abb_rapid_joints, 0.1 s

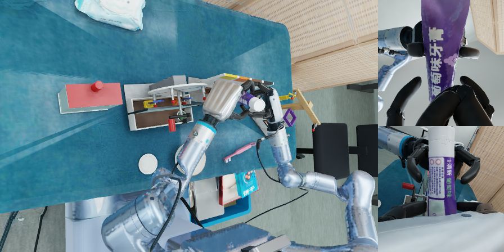R joints 38 -89 25 -95 -71 62 14, 449 -64 260, 8 98 -16, 93 -2 37, 39, tips -9 94 118, -25 125 143, -25 80 84, -39 82 69, -57 80 61. L joints -59 -93 -13 -88 63 72 -27, 437 -45 295, -14 -96 26, 94 -4 35, 51, tips 31 88 123, 57 128 143, 46 80 85, 53 84 62, 67 80 48. Camera 347 493 797, 4 -56 -83, -4 -83 55
T_ROB_R: MoveAbsJ [37.5,-89.3,24.6,-95.4,-70.7,62.5,13.9], vmax, fine, tool0;
T_ROB_R: g_MoveTo 39.3;
T_ROB_R: Set_thumb [-9.0,94.4,118.5];
T_ROB_R: Set_index [-25.1,125.5,142.5];
T_ROB_R: Set_middle [-24.7,80.4,83.7];
T_ROB_R: Set_ring [-39.1,81.8,69.0];
T_ROB_R: Set_little [-56.6,79.6,61.5];
T_ROB_L: MoveAbsJ [-59.4,-93.5,-12.6,-88.1,63.1,72.2,-27.1], vmax, fine, tool0;
T_ROB_L: g_MoveTo 50.8;
T_ROB_L: Set_thumb [30.5,87.7,122.9];
T_ROB_L: Set_index [56.5,128.0,143.0];
T_ROB_L: Set_middle [46.2,79.9,84.7];
T_ROB_L: Set_ring [53.2,84.3,62.1];
T_ROB_L: Set_little [66.8,80.4,48.4];

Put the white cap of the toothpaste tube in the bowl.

T_ROB_R: g_MoveTo 0.0;
T_ROB_L: MoveAbsJ [-57.6,-92.0,-11.2,-87.2,65.5,72.3,-30.1], vmax, fine, tool0;
T_ROB_L: g_MoveTo 56.6;
T_ROB_L: Set_thumb [30.5,87.8,122.8];
T_ROB_L: Set_index [56.5,127.4,142.9];
